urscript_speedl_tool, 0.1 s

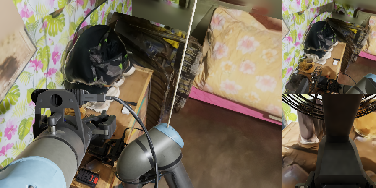R -209 1285 438, -88 40 26, 28 0 96, 70. L -126 498 253, 0 70 71, 100 0 0, 87. Camera 1313, 0 85 52, 100 0 0

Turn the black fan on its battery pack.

speedl(in_tool([-0.015, 0.039, -0.033, 0.36, -0.01, -0.15]), a=5) # right
rq_move(83) # right
speedl(in_tool([0.000, 0.000, 0.000, 0.00, 0.00, 0.00]), a=5) # left
rq_move(1) # left
